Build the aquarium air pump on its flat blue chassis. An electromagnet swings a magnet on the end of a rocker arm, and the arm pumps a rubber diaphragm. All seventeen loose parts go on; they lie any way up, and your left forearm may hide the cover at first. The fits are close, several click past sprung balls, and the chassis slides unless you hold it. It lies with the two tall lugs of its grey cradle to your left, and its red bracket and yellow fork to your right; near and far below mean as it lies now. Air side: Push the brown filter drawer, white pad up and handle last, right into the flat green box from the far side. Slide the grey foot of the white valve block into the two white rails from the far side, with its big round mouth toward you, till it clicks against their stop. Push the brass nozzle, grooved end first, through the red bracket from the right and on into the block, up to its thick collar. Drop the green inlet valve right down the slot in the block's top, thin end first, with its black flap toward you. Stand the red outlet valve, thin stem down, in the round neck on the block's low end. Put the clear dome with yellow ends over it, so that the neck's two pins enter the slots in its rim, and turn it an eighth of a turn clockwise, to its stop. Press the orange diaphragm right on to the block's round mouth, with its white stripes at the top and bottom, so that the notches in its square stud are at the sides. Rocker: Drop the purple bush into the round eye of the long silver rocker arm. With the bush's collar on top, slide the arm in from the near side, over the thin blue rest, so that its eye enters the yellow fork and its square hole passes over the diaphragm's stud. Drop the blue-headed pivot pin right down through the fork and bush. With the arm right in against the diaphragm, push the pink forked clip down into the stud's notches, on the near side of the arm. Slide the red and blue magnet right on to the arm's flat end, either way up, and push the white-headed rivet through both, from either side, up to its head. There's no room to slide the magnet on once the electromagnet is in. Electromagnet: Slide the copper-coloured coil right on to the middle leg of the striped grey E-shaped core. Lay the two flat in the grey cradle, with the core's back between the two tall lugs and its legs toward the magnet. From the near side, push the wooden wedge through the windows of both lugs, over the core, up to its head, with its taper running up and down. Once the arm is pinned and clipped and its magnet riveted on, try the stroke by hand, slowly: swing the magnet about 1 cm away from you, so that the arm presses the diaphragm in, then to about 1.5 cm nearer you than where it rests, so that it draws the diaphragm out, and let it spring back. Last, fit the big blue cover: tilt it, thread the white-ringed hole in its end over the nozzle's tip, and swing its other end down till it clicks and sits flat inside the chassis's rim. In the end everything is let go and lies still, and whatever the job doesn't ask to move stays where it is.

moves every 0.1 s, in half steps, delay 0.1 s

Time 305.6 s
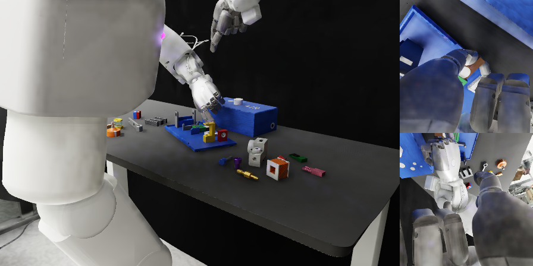C518 R512519510484598515488513402062e541445406 L511586527539591513546493411009e438484525

L496498498
L494498499
L494500499
L494500499
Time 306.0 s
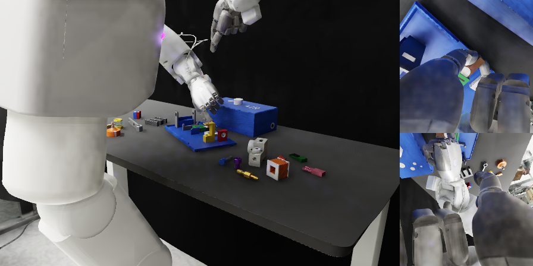C518 R512519510484598515488513402062e541445406 L510586527539591513546493411009e438483525

L496500498e506490498
Le508492494
hold
hold
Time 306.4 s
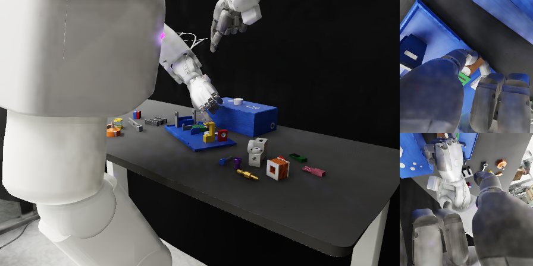C518 R512519510484598515488513402062e541445406 L509586527539591513546493411009e438482525

hold
L496500498
L493500497
L493500497
L493500497
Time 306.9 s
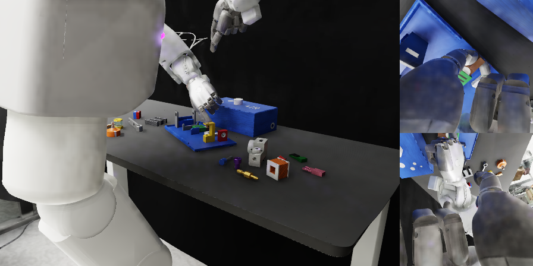C518 R512519510484598515488513402062e541445406 L508586526539591513546493411009e438481526

L493500497
L493500497
L493500497
L494500499
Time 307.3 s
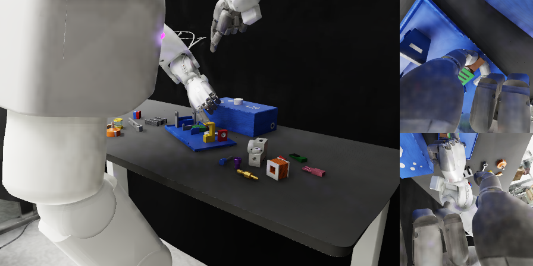C518 R512519510484598515488513402062e541445406 L507586526539591513546493411009e438480526

L494500499
L493500497
L493500497497502500493
L493500497
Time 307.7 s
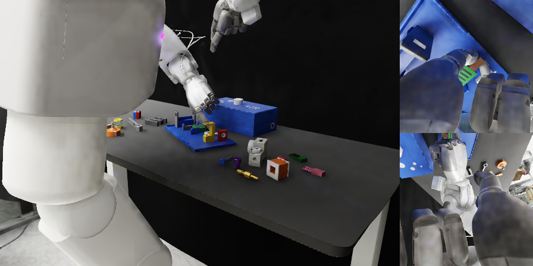C518 R512519510484598515488513402062e541445406 L506586525539591513546493411009e437479527

L494500499
Le507496495
Le508496494
hold
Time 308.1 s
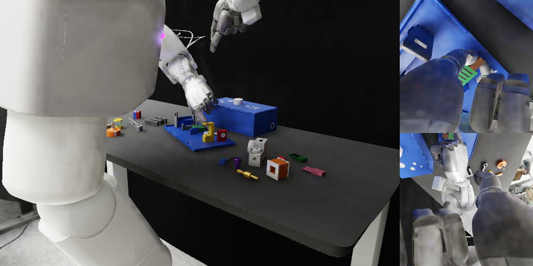C518 R512519510484598515488513402062e541445406 L505586525539591512545492411009e438479527

hold
hold
L500500500500500500516
L500500500500500500516
L500500500500500500510
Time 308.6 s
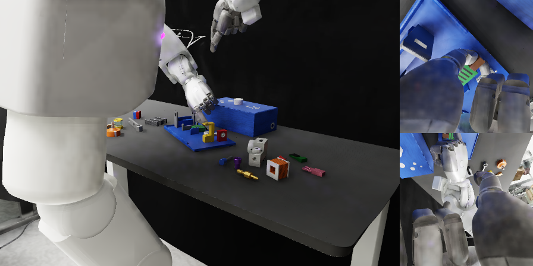C518 R512519510484598515488513402062e541445406 L505587525539591512545492411015e438479527

hold
L506494501
L508488501
L511482505
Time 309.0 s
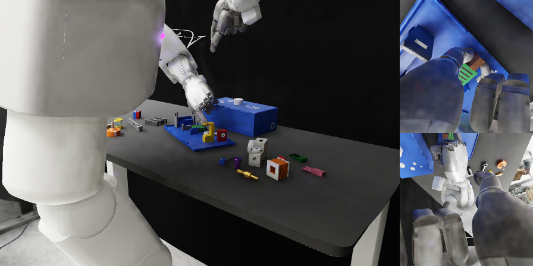C518 R512519510484598515488513402062e541445406 L505586525539591512545492411020e438478527

L513478508
L514476510
L512478506
L513478505
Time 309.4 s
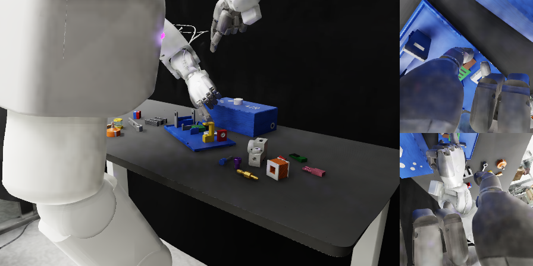C518 R512519510484598515488513402062e541445406 L508582527539591512545492411020e439476527

L515476507
L512478506
L507490503e491502509
Le490506507
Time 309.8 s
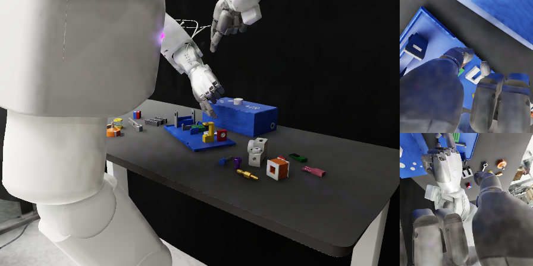C518 R512519510484598515488513402062e541445406 L510577528539591512545492411020e439474527

hold
hold
hold
R498500501e499496506
R494502509500502503500e496490515
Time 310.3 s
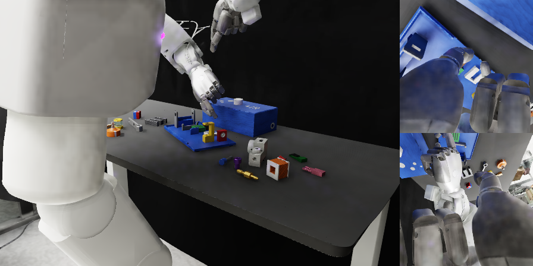C518 R512519510484598515488513402062e541445407 L510577528539591512545492411020e438474527

R487502519500508507500e492484527
R483504524501514512500e486474536
R486506529501518512500e481466545
R495508535501524509500e475462552
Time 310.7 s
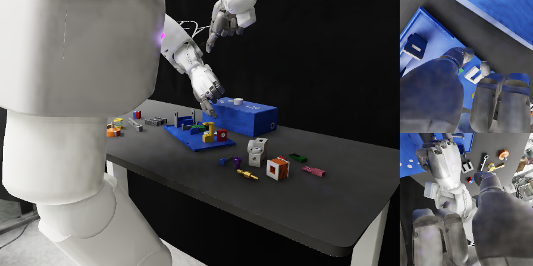C518 R509519514478596517479512403062e539440413 L510577528539591512545492411020e438474527

R509508538503530508500e467458557
R525508536503536505500e458454559
R544506535504544499500e452452561
R563502531505550494500e445454558
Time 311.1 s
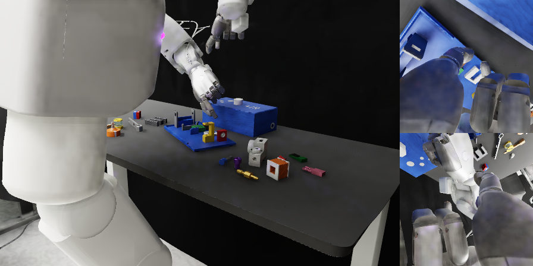C518 R513521522479594525453513412062e531431425 L510577528539591512545492411020e438474527

R580492524508552490500e439456555
R595480517511552485500e435458550
R603468508513552481500e435464546
R604456498514550478500e436468540
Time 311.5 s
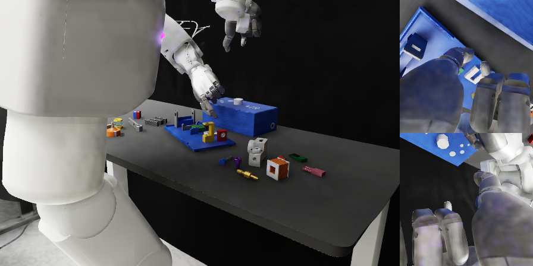C518 R533518526499593537424523440062e518422436 L510577528539591512545492411020e438474527

R596446491516546477500e438474534
R584442490518540477500e446480528
R568446489516532481500e454486522
R550456487512524486500e466490514
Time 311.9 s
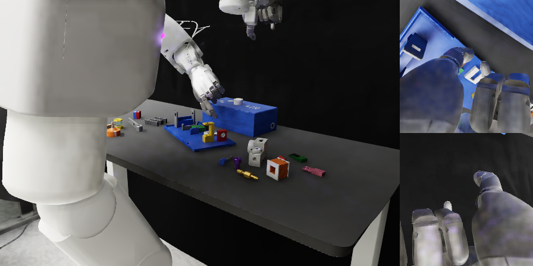C518 R553507524527586544414542472062e506417443 L510577528539591512545492411020e438474527

R529472492508514490500e479494508
R510488498502506496500e492498503
R502496499
hold
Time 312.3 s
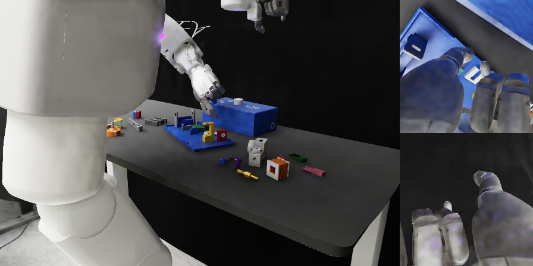C518 R557503523536582545414547481062e502416445 L510577528539591512545492411020e438474527

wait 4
R503512493500502503500e502504503
R500550476494506512500e510512508
R494596450489514522500e519524516
R489630422486520532500e525536522
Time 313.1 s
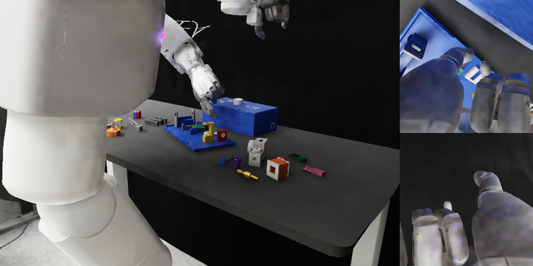C518 R557511519532586541410541484062e504419446 L510577528539591512545492411020e438474527

R480650399482526537500e529544524
R469658380480532538500e531554527
R460656367480534538500e530560525
R453642360479536537500e529562524
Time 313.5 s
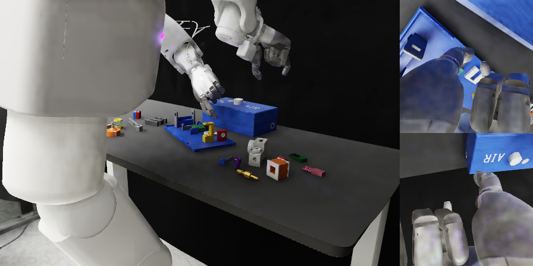C518 R551548491510597521401510505062e511430452 L510577528539591512545492411020e438474527

R447624359480536531500e525560519
R448600368481534525500e523558516
R454576386484528519500e518548512
R463552413486520512500e511538509
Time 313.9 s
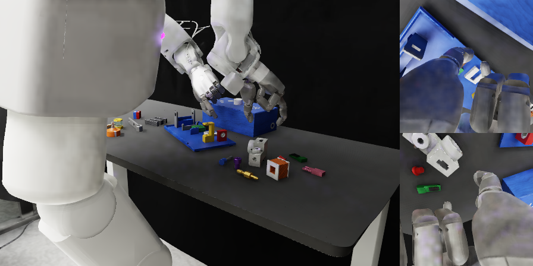C518 R542568465496600508404494528062e515440455 L510577528539591512545492411020e438474527

R479528449492512506500e506522505
R492510481e503508500
hold
hold
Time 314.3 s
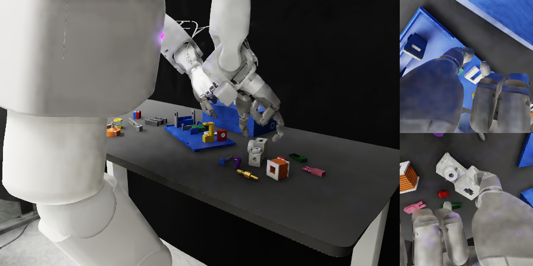C518 R538573456492600503407491536062e517445456 L510577528539591512545492411020e438474527

hold
hold
R500512500500500500481
R498524501500500500481
R498528501501500502494
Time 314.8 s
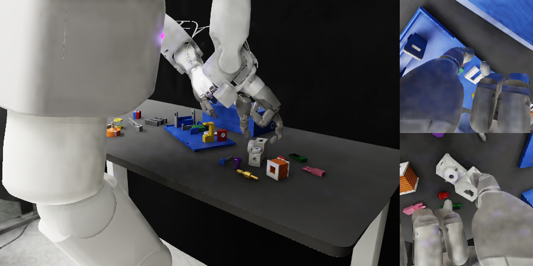C518 R538575456492600503407491536048e517447456 L510577528539591512545492411020e438474527

R498522501
R497520500
R498524501
R500518500
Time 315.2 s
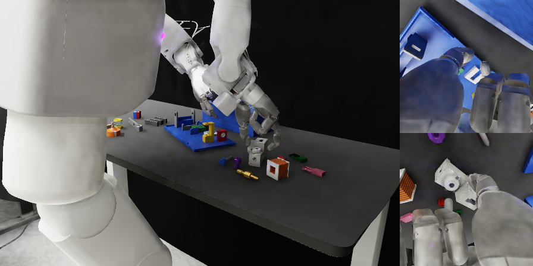C518 R537580456492600504407491535044e518452457 L510577528539591512545492411020e438474527

R497516500
R498520501
R498516501500502500493e511518495
R500510500500502500493e510512493
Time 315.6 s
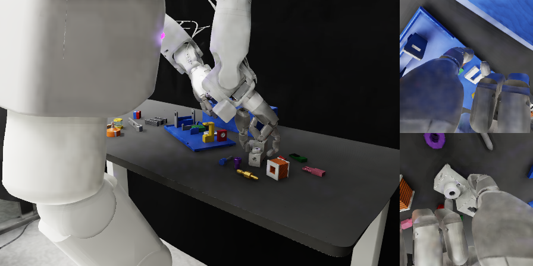C518 R537584456492600504407491536043e519456457 L510577528539591512545492411020e438474527

R499506498
R499504498
R500502500500500500463
R501500502500500500463
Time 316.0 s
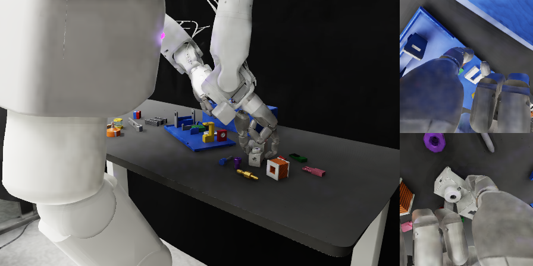C518 R537586456492600504407491536028e520457457 L510577528539591512545492411020e438474527

R500500500500500500474
R500500500500500500474
R500500500500500500474
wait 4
R500488500
R500478500
R501474502
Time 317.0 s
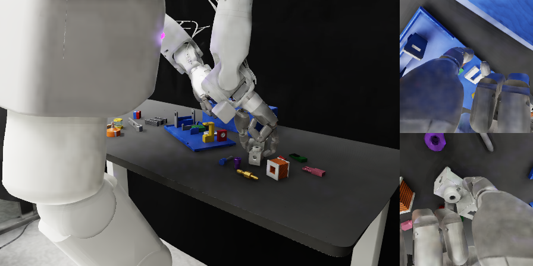C518 R537584456491600504407491536028e520456456 L510577528539591512545492411020e438474527

R501472502
R501472502
R500482500
R500482500
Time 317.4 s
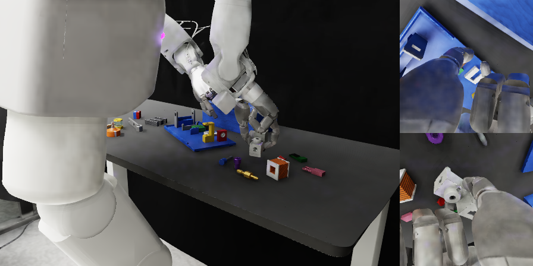C518 R537578456491600504407491536028e519450456 L510577528539591512545492411020e438474527

R500476500
R503484500
R503496500
hold
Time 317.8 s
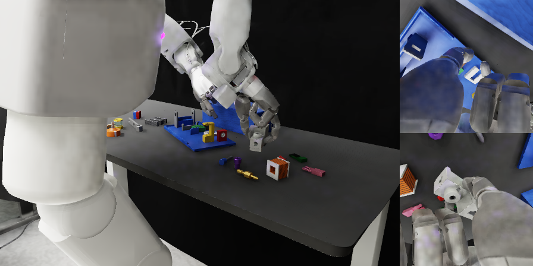C518 R537575456492600504407491536028e518447455 L510577528539591512545492411020e438474528

hold
L500498500497498500500e498500501
L502496499492486499500e493496507
L502494499486472498500e485492513
L503488500479458495500e479488519
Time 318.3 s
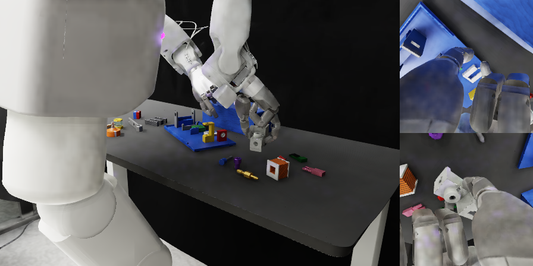C518 R537575456492600504407491536028e518447455 L510577528539592511552488415020e437474529

L498486504473446497500e474486523
L492486510471440501500e468484525
L487488516469434505500e466484524
L477492519469430507500e461482525
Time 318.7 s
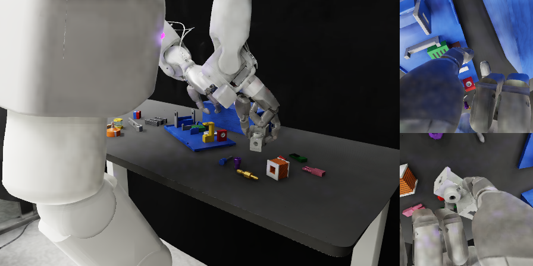C518 R537575456492600504407491536028e518447455 L509574528535593508582474449020e431471533

L465496517469430512500e460482526
L456500514467432516500e460482523
L450502508469438519500e461484520
L446504499473444521500e461484518
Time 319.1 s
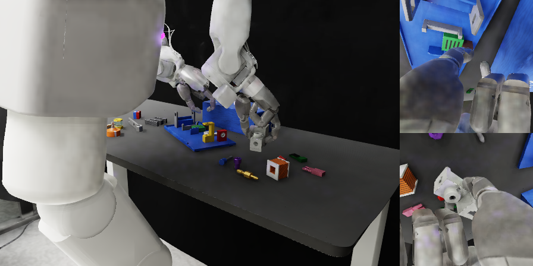C518 R537575456492600504407491536028e518447455 L500574531520598498598480510020e422467539

L447506494475452520500e466486514
L453504489478462518500e472490510
L463502489483474514500e479492508
L478500493491486509500e488496504
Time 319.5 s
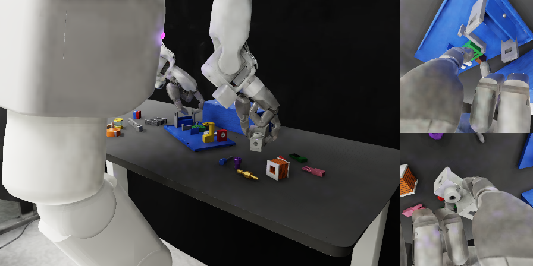C518 R537575456492600504407491536028e518447455 L489575528508599486592498540020e416464541

L493500497497494502500e496498501
hold
hold
hold
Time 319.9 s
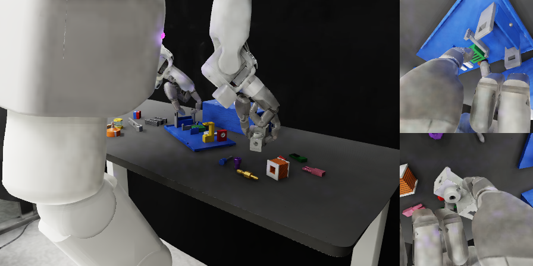C518 R537575456492600504407491536028e518446455 L489575528508599485591499542020e415464542

hold
R501498504501496502490e500496500
R505492518502486503490e501488494
R514484534503476505490e504480488
R520476539505472507490e503472483
R522470538505468507490e503468480
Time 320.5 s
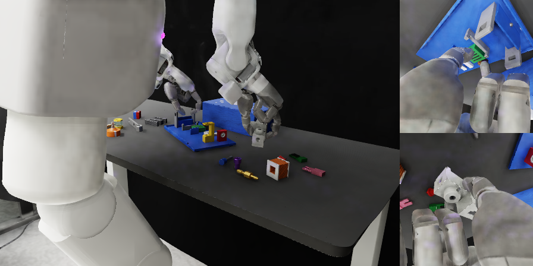C518 R539573461488599504404487523028e519444454 L489575528508598484591499542020e415464542

R521468534502466506490e504468478
R517470525501468504490e503472480
R516476516498474501490e501478484
R509484509498486501490e500486490
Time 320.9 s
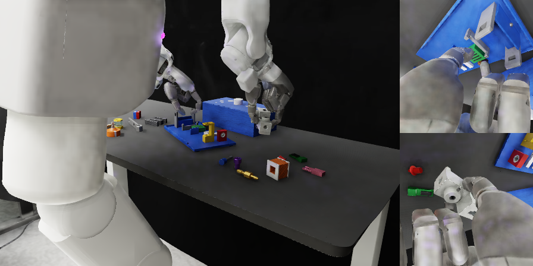C518 R543566468483599501401483498028e519437450 L489575528508598484591499542020e415464542

R504494502e501494494
hold
hold
hold
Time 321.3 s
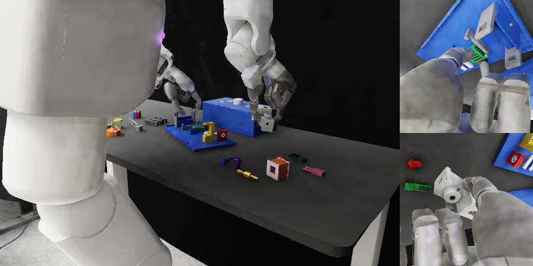C518 R544565468482598500402482495028e519437449 L489575528508598484591499542020e415464542

hold
R493506517499492498490e497508507
R471526560498476497490e494528523
R444546605495462493490e490554539
R419554632499458491490e485570548
R407550636503460490490e481574545
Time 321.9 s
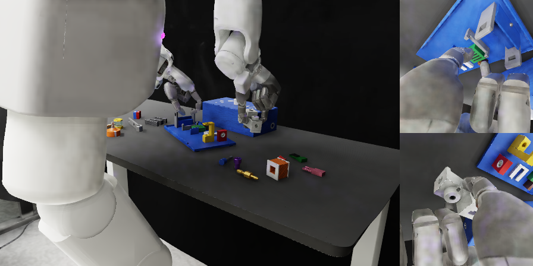C518 R535572486487599495404486474028e518444454 L489575528508598484591499542020e415464542

R412536615506468491490e481564535
R441520573507482495490e487540519
R477508526e496516508
R497502502
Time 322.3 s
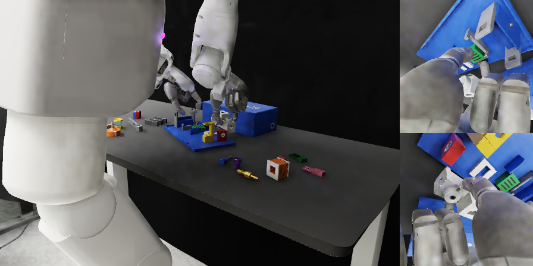C518 R520578507493600497411493455028e515455461 L489575528508598484591499542020e415464542

hold
hold
hold
L500502500500500500540
L500504500500500500540
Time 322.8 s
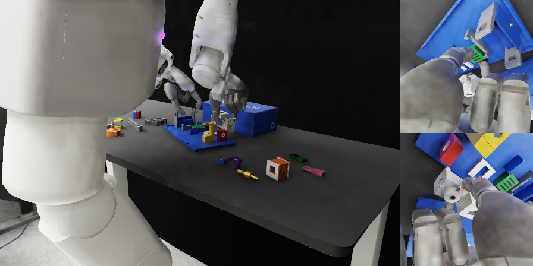C518 R520578506493600497411493455028e515455461 L489575528508598484591499542031e415464541

L500510500500500500530
L500516500500500500515
L500518500500500500506
L500516500
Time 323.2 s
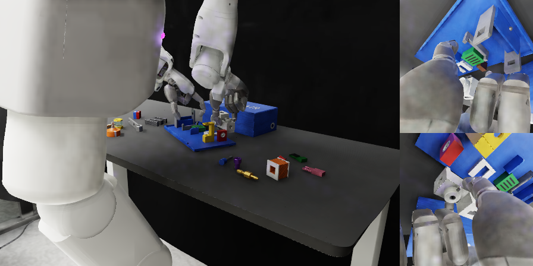C518 R520578506493600497411493455028e515455461 L489578528508598484591499542071e415466541

L499514498
L500510497
L502508499
L500510500
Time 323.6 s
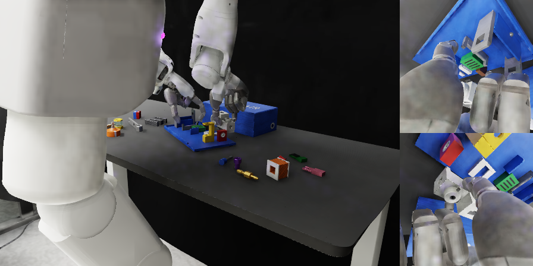C518 R520578506493600497411493455028e515455461 L488580528508598484591500542071e416468541

L499510498
L502508499
L502508499
L500506497
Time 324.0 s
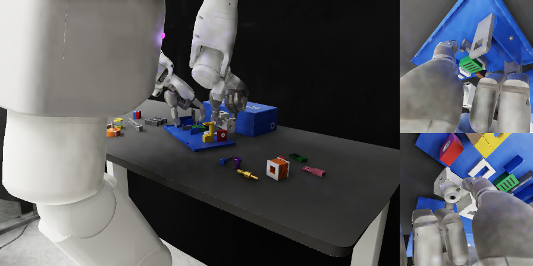C518 R520578506493600497411493455028e515455461 L489582528508598484591499542071e417469541

L500504500
L501504502
L502506499
L500508497
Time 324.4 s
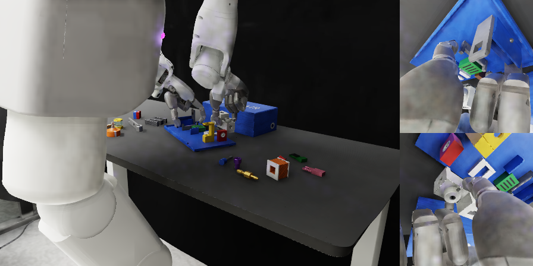C518 R520578506493600497411493455028e515455461 L489583528508598484591500542071e417470540

L499508498
L500506500
L502506499
L502506499
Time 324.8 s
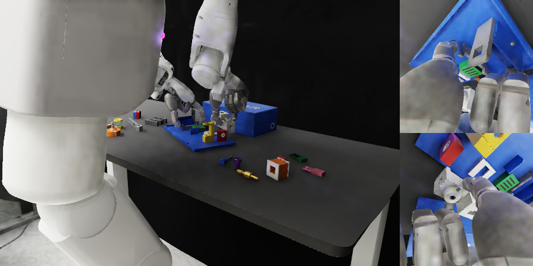C518 R520578506493600497411493455028e515455461 L489585528508598484591499542071e418472540

L500504500
L500502500500502500460
L502500499501502502460
L500500500501500502460
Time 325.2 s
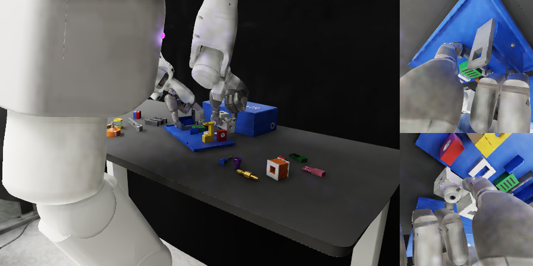C518 R520578506493600497411493455028e515455461 L489585528508598484591500542058e418472540

L500500500500500500460
L500500500500500500460
L500502500
L500504500
hold
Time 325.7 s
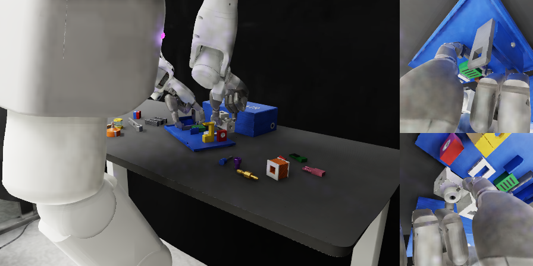C518 R520578506493600497411493455028e515456461 L489585528508599485591500542058e418472540

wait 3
R497506500
R497510500
R497510500
R497510500500502500490
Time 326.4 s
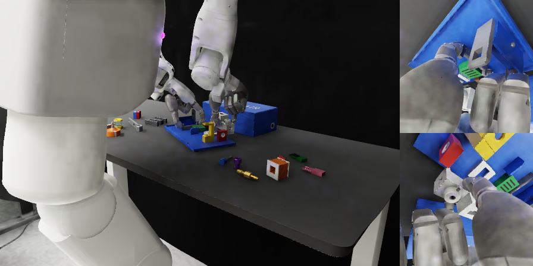C518 R520580506493600497411493455028e515457461 L489585528508599485591500542058e418472540

R500508500
R500506500
R497506500
R497508500
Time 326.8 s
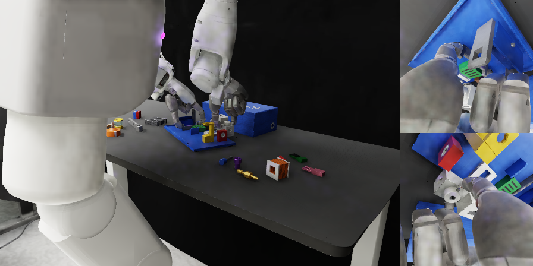C518 R520581506493600497411493456028e514458461 L489585528508599485591500542058e418472540

R497508500
R497506500502500499490
R499506498
R496504498
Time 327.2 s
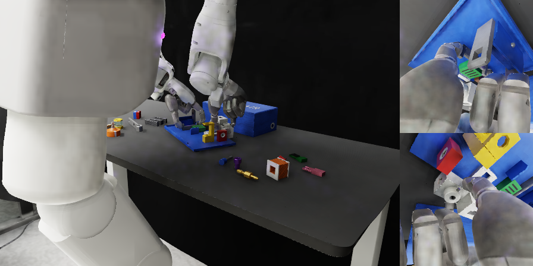C518 R519583506494600498411493456028e514460462 L489585528508599485591500542058e418472540

R493500497
R492500496
R496502498
R496502498
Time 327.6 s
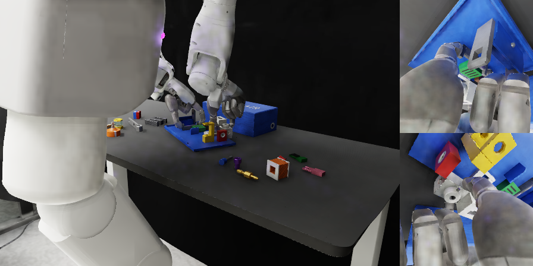C518 R518583506494600498411494456028e514460462 L489585528508599485591499542058e418472540

R493500497
R492500496
R495500496
hold
